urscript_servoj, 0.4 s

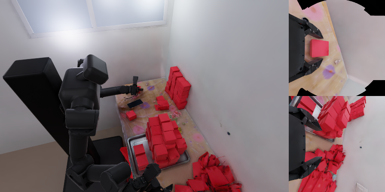R joints 13 -12 -45 -132 18 51 80, 378 -440 204, 75 31 -58, 39 -92 1, 108. L joints 12 13 5 -109 53 14 77, 352 475 27, 24 73 -64, 95 -31 0, 88. Camera 213 -674 1056, 13 70 -70, 98 -18 0
servoj([0.2327, -0.2097, -0.7901, -2.3116, 0.3219, 0.8905, 1.3993]) # right
rq_move(0) # right
servoj([0.2054, 0.2300, 0.0804, -1.8986, 0.9326, 0.2503, 1.3449]) # left
rq_move(48) # left

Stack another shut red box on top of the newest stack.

servoj([0.2098, 0.2358, 0.0796, -1.9020, 0.9372, 0.2512, 1.3417]) # left
rq_move(110) # left
